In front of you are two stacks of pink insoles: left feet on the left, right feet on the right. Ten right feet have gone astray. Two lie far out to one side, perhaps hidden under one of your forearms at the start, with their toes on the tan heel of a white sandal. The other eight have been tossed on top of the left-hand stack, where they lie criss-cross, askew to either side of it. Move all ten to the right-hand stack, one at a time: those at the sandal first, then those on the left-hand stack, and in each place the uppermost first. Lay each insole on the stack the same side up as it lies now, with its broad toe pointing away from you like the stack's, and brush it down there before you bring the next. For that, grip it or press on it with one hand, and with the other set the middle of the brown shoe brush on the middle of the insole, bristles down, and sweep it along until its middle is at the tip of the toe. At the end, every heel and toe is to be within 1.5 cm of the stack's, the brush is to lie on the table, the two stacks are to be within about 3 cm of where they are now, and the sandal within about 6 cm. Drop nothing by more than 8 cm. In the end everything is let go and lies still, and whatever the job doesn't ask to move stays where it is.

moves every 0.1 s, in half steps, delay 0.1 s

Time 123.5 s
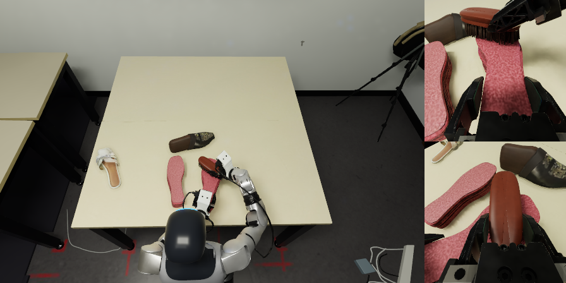C557 R504750378431552551563508577043e548732314 L501756350522541589596507473057e459761297

R517518572495516495490
R519518558497512492490
R514516545497508494490
R513516525497506492490
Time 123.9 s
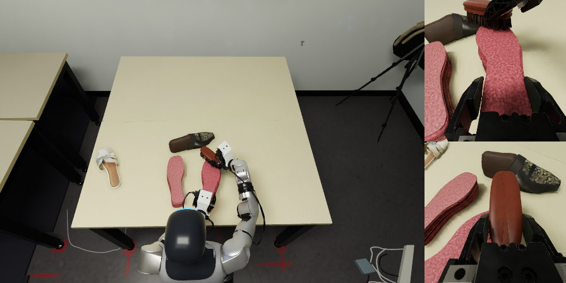C557 R505750390435552556569509572043e540727321 L501756350522541589596507473057e459761297

R509514509499502494490
R508512499499500492490
R504512500499500492490
R506512497497500492490
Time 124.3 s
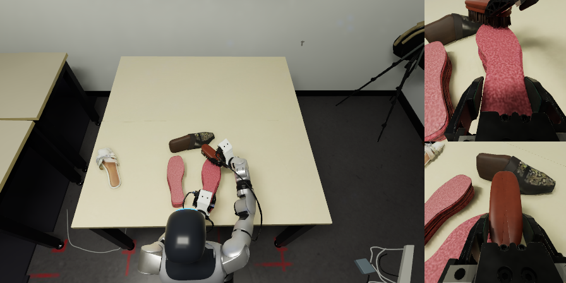C557 R506750393436552557570508571043e537725322 L501756350522541589596507473057e459761297

R504512498497500494490
R504510498
R504508498
R504508498
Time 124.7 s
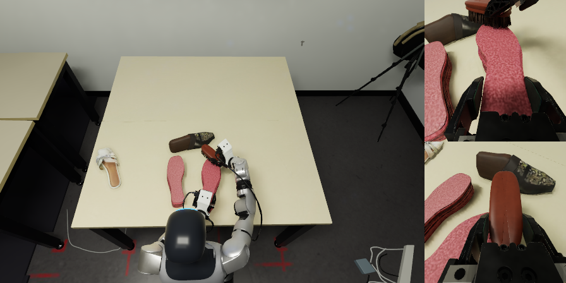C557 R506751392437553557570507571043e537725322 L501756350522541589596507473057e459761297

R504506500
R504504500
R504504500
R502504500
hold
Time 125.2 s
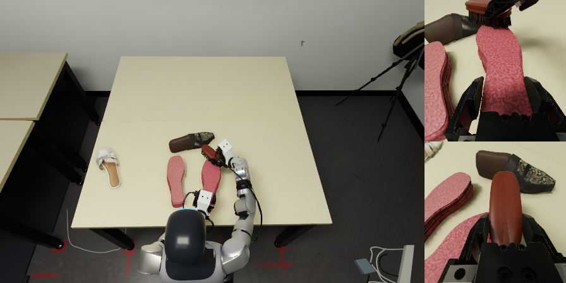C557 R506751392437553556570507571043e537725322 L501756350522541589596507473057e459761297

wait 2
R502478498
R502454496
R526452483500510498490 L500500500498500500514
R541452473504518502490 L500498500
R550456468509522505490 L500486504504504500500
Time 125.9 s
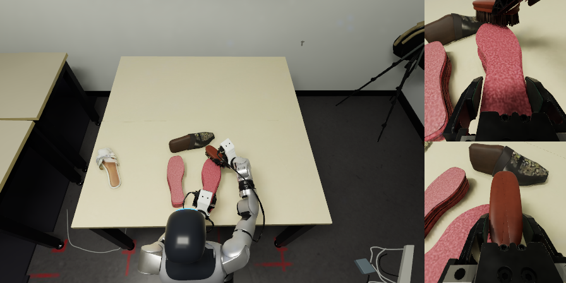C557 R512750390444559558575507565043e541725321 L501756350522541589596507473064e459761297

R544460466511522507490 L501474508510508497492
R552468465513526506490 L486466520511510495491
R568472463513532505490 L471464530509508495495e480494517
R578476464513534505490 L444474533505500493510e467496510
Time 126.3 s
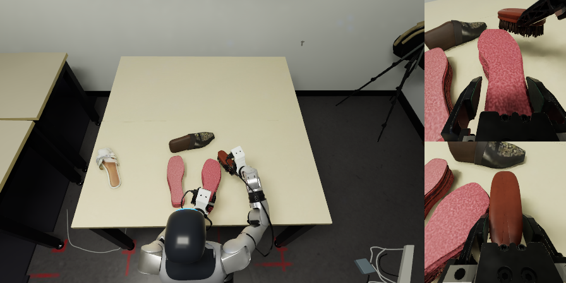C557 R525753382457562566586506550043e551731312 L499753352525538589595507470062e457760298

R585478467516536502490 L425482531503494494511
R591488467516538502490 L413488529503492492507
R593488469516540502490 L415490527503492492500
R595492466516540502490 L414490525503492492500
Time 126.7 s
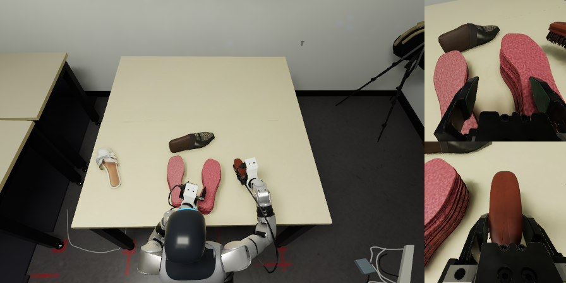C557 R542758374476564574596504528043e557738301 L487751357524536590596505473072e448760299

R596492464516540500490 L412490523503490492500
R600494460516542498490 L412490519503490492500
R602494457516542498490 L409492515503490492500
R599496456516540498490 L408492509505492493500
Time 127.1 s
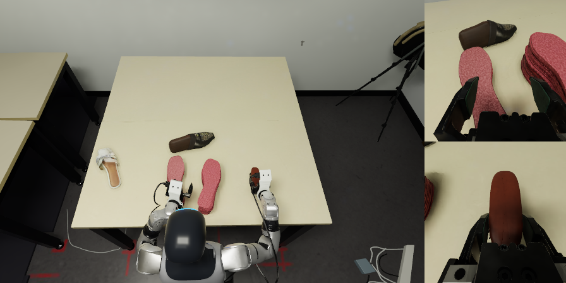C557 R560764364497564577600502502043e559744290 L471752360520535591598502478072e437759295

R600494458518540496490 L406492507505492495500
R594496460515536494490 L406490505508492497500
R592500461515536494490 L402490506508488499500
R566506478513524494490 L400492506508488499500
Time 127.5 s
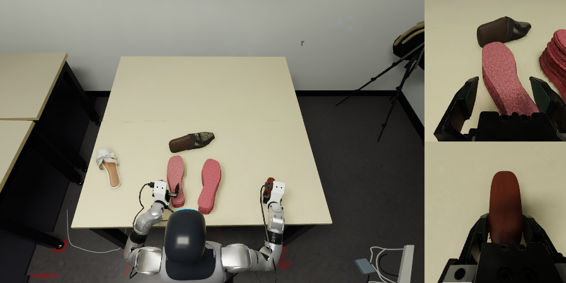C557 R576769354516563576598501479043e558747280 L456753360518535592598499481072e427756287

R541516491512514497490 L400490506508488499500
R519510506511506495490 L412488509508490501500
R507512507510500497490 L430488506506492501500
R502506504506500497490 L454486506506494501500
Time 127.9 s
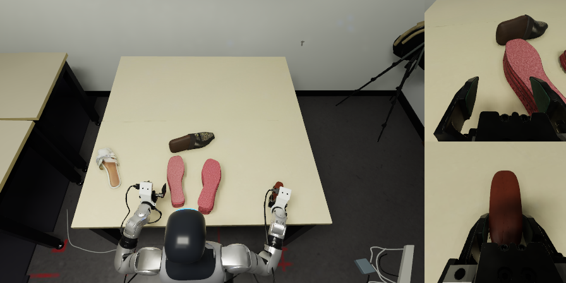C557 R583773351525560576595499470043e557749277 L442755360514534593599498486072e422753279

L472488503504494502500
L482488504504496503500
L486490504504496503500
L486490504504496503500
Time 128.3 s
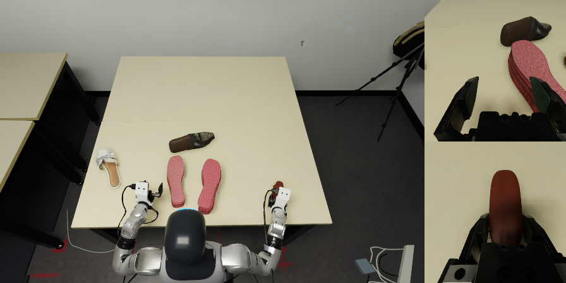C557 R583774352525558577595499470043e556749277 L439754361514533593599497487072e421753278

L486490504502496504500
L490494501
L494496501
hold
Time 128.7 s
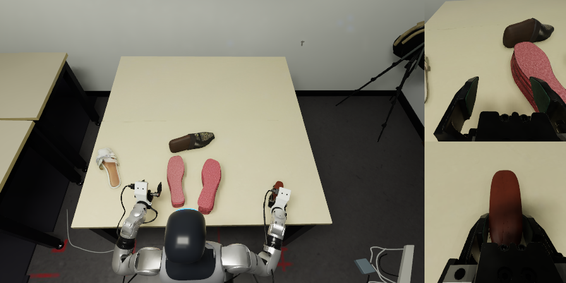C557 R583774352525558578595499470043e556750276 L438753361512532594599499488072e421752278

hold
hold
hold
R500500500500500500528
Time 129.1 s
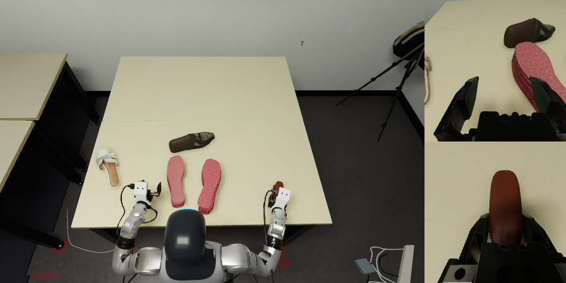C557 R583774352525558578595499470043e556750276 L438753361511532594599499488072e421752278

R500500500500500500529
R500494504504500500521
R501488508506498497500
R501490508
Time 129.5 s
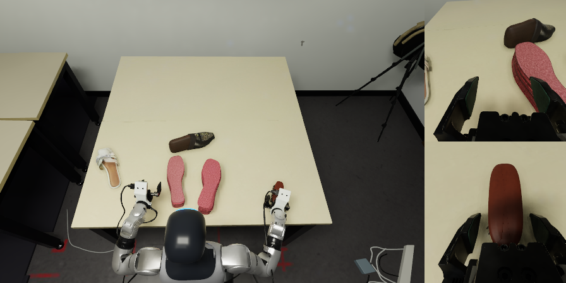C557 R583775351525560576595499470070e556750276 L438753361511532594599500488072e421752278

R503492506
R500496504
R498480502
R498464500
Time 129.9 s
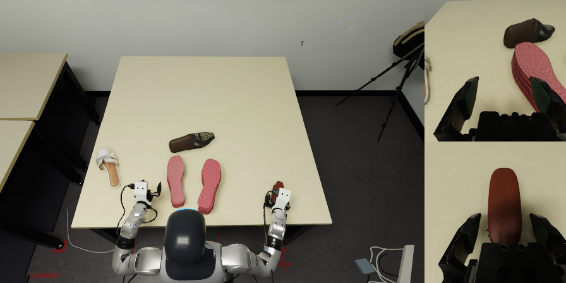C557 R583774351525559577595499470070e556749276 L438753361511532594599499488072e421752278

R500442496
R501430494
R499438494
R497452494
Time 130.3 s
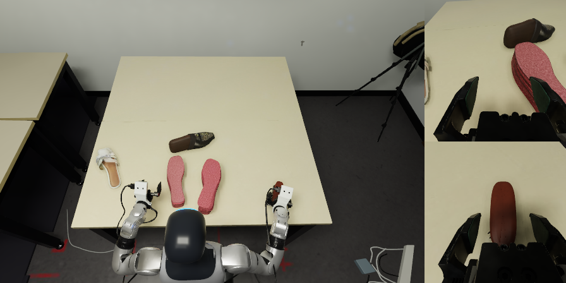C557 R583765351525558577596498471070e558747277 L438753361511532594599499488072e421752278

R500474496
R500488498
hold
hold
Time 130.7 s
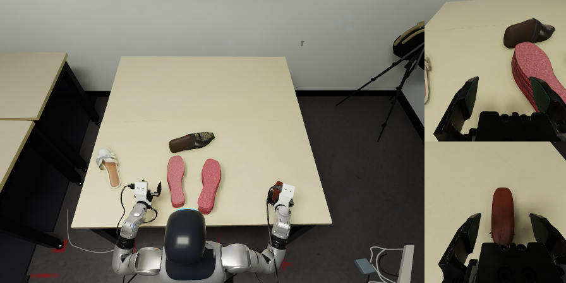C557 R583761350525558577596499470070e559746278 L438753361511532594599499488072e421752278

hold
R500496500
hold
hold
hold
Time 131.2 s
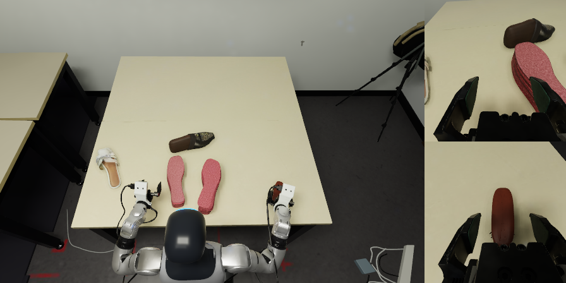C557 R583760350525558577595499470070e559746278 L438753361511532594599499488072e421752278

hold
L526498495500506500508
L551496490498512502508
L584496482494522503505
L602502477492526503500
L612504474490530503500
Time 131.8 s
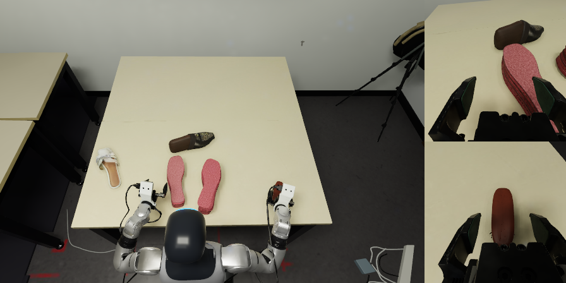C557 R583760350525558577595499470070e559746278 L447751360518532593598501481079e422753281

L613506472491530505500
L613506472491526505500
L613508470489522505500
L613512470489516507500
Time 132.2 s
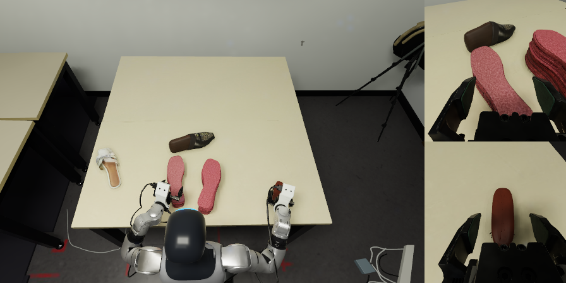C557 R583760350525558577595499470070e559746278 L466749356531535589594502466080e427755290

L613514470491512507500e569512556
L609516473493502507500e582512544
L606518475493494507500
L602518477495490505500
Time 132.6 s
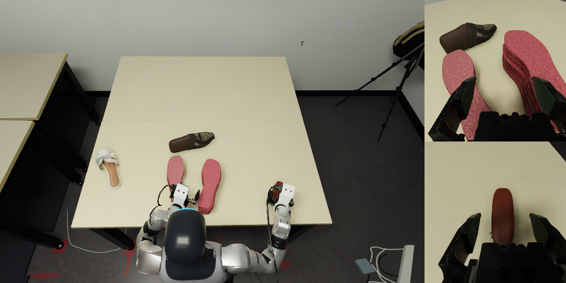C557 R583760350525558577595499470070e559746278 L484749352532538587593504463080e440757300

L596516480497486506500
L563524490501484508500
L543534493501486506500
L518534496502490504500e520516469
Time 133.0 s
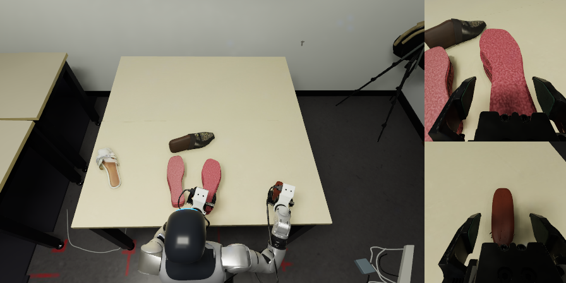C557 R583760350525558577595499470070e559746278 L499752350525541588595505470080e456759301

L515524494e516516470
L514508496502502500489
L514500496502504502489
L515500494500504500478
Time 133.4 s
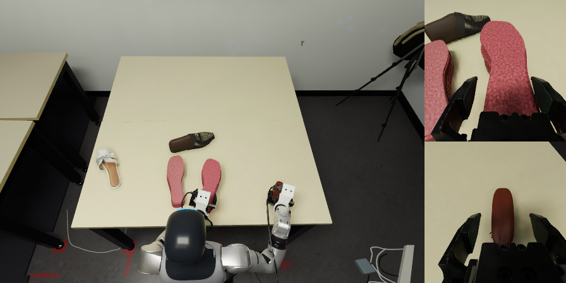C557 R583760350525558577595499470070e559746278 L499756350521541589596506474073e457761297

L511500495500502500483
L511498495500502500491
L511498495
L511498495
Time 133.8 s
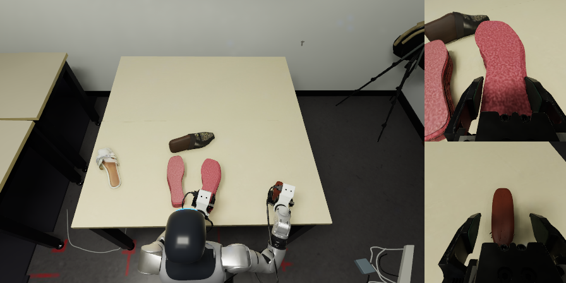C557 R583760350525558577595499470070e559746278 L500756350521541589596506474057e458761297

L507500495
L506498497502502500506
hold
hold
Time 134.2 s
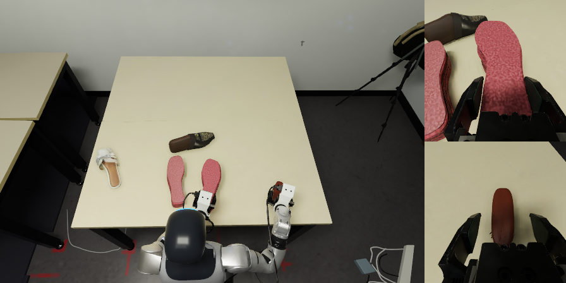C557 R583760350525558577595499470070e559746278 L501756349522541589596507473057e458761297

hold
hold
L500500500500500500514
L500500500500500500509
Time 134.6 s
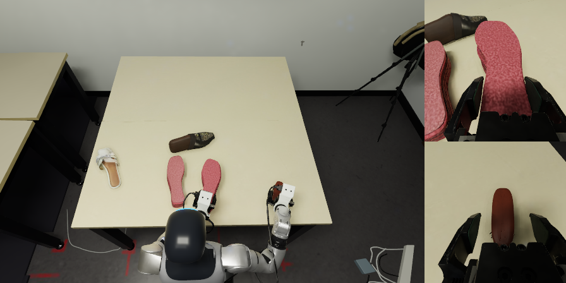C557 R583760350525558577595499470070e559746278 L501756349522541589596507473059e458761297

L500500500500500500505
hold
hold
hold
L500500500500500500511
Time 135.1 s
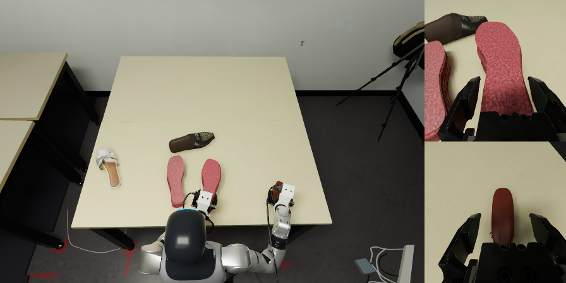C557 R583760350525558577595499470070e559746278 L501756349522541589596507473067e458761297

L500500500500500500511
L500500500500500500507
hold
hold
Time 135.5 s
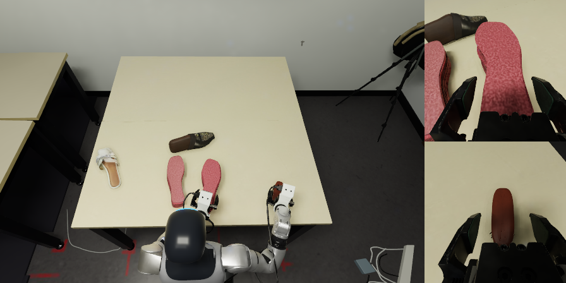C557 R583760350525558577595499470070e559746278 L501756349522541589596507473077e458761297

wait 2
L500490504504504498500
L501478506508506497500
L490462515510508497500
L481454523507508495500
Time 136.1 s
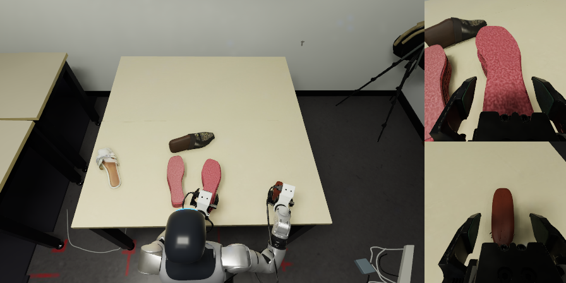C557 R583760350525558577595499470070e559746278 L501754350524537590596507472078e457760298

L438468524503504496500e469496508
L402482520499498494500e441502493
L375490517499492494500
L377488515499494492500
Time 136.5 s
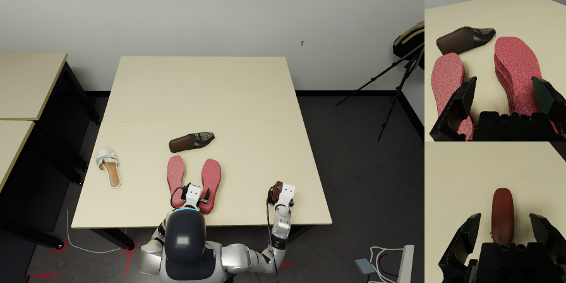C557 R583760350525558577595499470070e559746278 L489749354524535591596506472078e450759299

L383486512501494490500
L383486514501492490500
L407486511501494490500e423478465
L427486511501494492500e440478471
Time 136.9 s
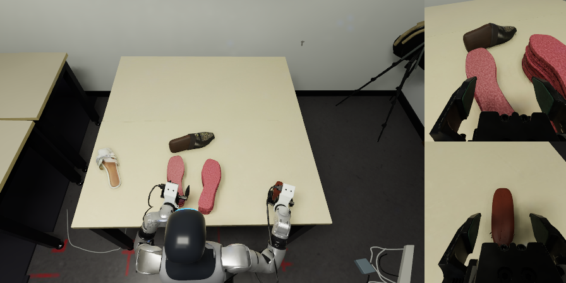C557 R583760350525558577595499470070e559746278 L468748357521534592597503476078e435758294

L461492507499498494500
L482496504499498494500
L492500503
L492502501
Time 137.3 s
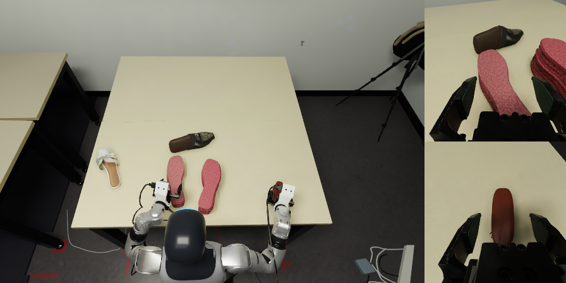C557 R583760350525558577595499470070e559746278 L462746358522533592597500477078e429755292

L492502501
L492504501
L494504501
L496502500
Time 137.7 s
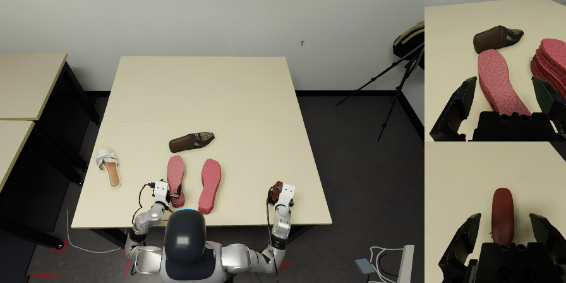C557 R583760350525558577595499470070e559746278 L461746358521533592597500477078e428756291

hold
hold
hold
hold
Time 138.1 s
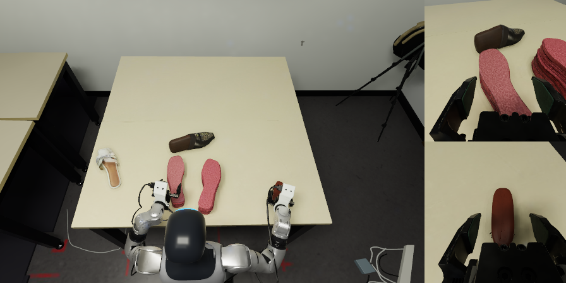C557 R583760350525558577595499470070e559746278 L461747358521533592598499478078e428756291

hold
hold
hold
hold
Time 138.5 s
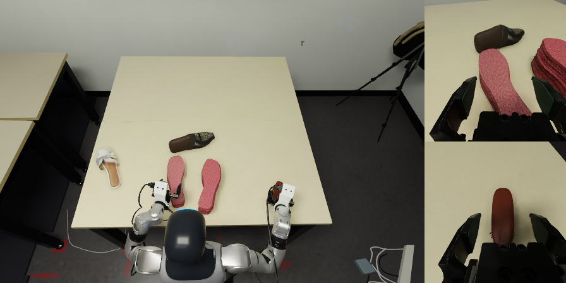C557 R583760350525558577595499470070e559746278 L461747358521533592598499478078e428756291

hold
hold
hold
hold
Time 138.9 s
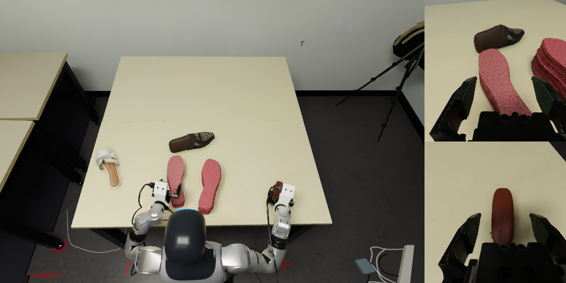C557 R583760350525558577595499470070e559746278 L461747358521533592598499478078e428756291

hold
hold
hold
hold
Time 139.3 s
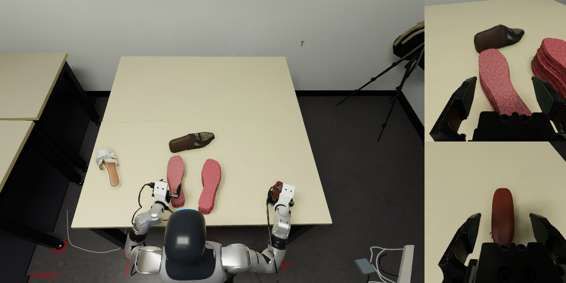C557 R583760350525558577595499470070e559746278 L461747358521533592598499478078e428756291

done
